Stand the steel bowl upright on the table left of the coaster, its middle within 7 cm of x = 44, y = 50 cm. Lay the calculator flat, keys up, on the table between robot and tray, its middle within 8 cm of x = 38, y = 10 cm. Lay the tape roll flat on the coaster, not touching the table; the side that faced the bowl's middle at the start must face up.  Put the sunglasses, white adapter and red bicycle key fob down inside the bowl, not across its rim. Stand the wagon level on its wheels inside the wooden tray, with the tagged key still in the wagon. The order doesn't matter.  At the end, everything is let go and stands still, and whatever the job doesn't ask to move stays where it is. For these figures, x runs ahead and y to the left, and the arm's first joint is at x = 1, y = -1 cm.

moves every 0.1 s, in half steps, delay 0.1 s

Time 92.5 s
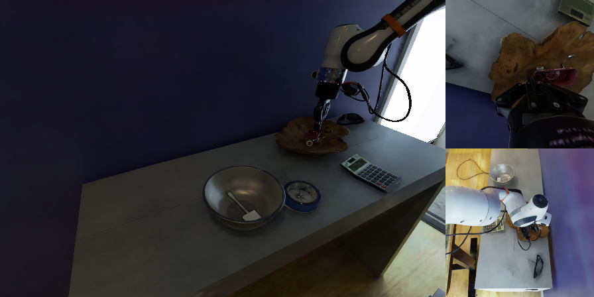C532 R585599439491599489439486422008e664465383

R500510496
R500514496
R499516497
R499512497
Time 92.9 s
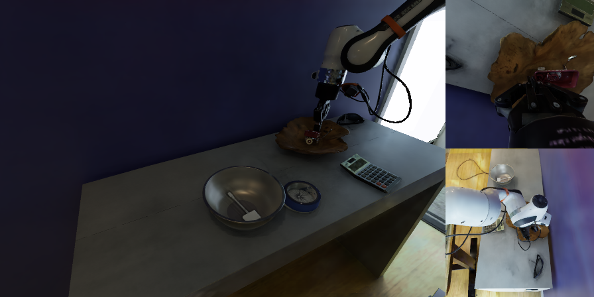C532 R585600439491599489439486422008e664465384

R498508499
R499502502500500500517
R499498502500500500517
R499498502500500500514
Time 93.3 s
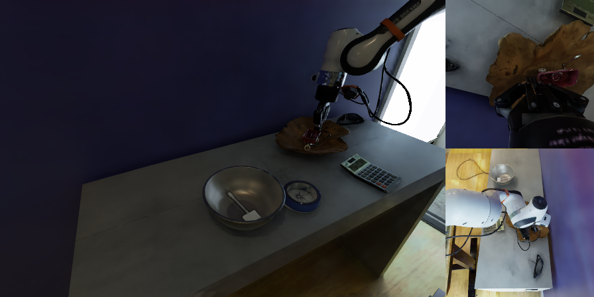C532 R585602438491599488439485422020e664466384

R500498500500500500505
hold
hold
hold
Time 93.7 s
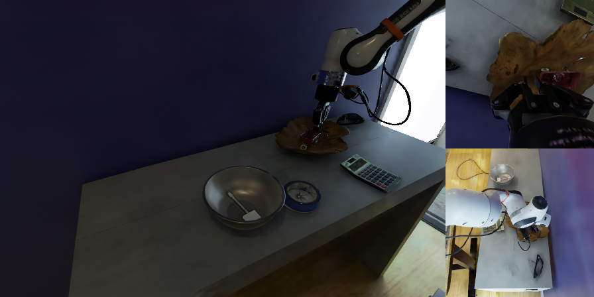C532 R585602439491599489439485422026e664466384

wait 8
R501498498500500500518
R501498498500500500518
R501498498500500500515
R499498497500500500506
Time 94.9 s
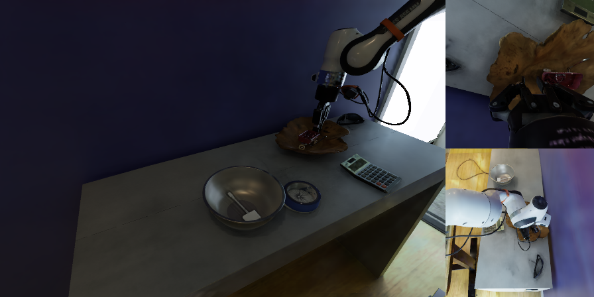C532 R585602439491599489439485422044e664466384

hold
hold
hold
hold
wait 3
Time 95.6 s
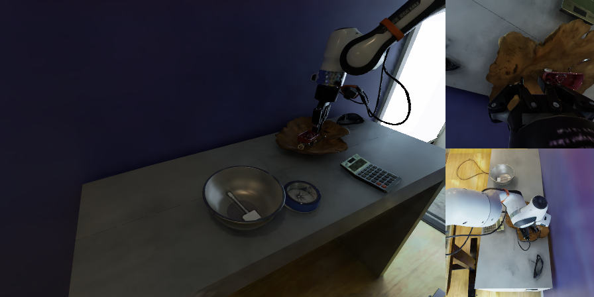C532 R585601438491599489439485422044e664466384

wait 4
R503500499500500500465
R503500499500500500465
R500500500500500500468
R500500500500500500478
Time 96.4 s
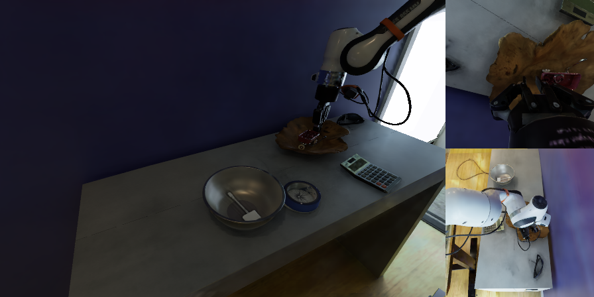C532 R585601438491599489439485422022e664466384

R499500502500500500487
hold
hold
hold
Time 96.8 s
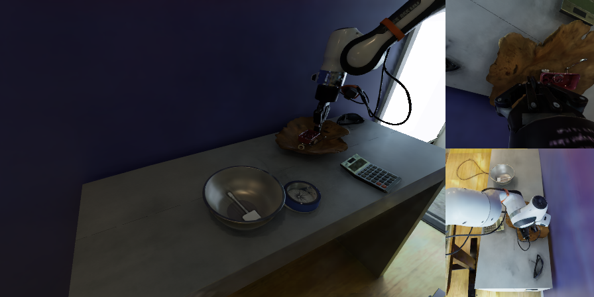C532 R585601438491599489439485422008e664466384

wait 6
R499502502
hold
hold
R499502502500500500517
R499502502500500500517
R499502502500500500514
R499502502500500500505
